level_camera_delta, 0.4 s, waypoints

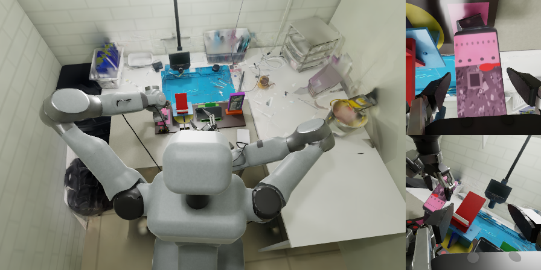R -20 941 660, -58 -8 81, 77 -39 51, 79. L -223 1011 764, -10 82 56, -99 0 -16, 77. Camera 1140, 1 87 50, 100 -1 0

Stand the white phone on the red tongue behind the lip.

R511503500496503500508 L501494494500500500505
